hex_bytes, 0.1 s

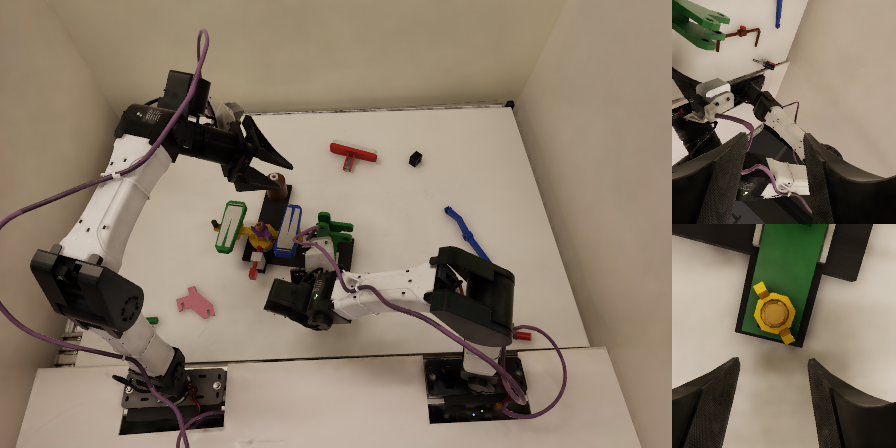R -42 898 341, -4 76 64, 99 -3 10, 55. L -108 623 471, 78 60 18, 52 -78 34, 46. Camera 945, -1 86 51, 100 1 0

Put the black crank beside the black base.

80080080080080080055B800800800800800800706
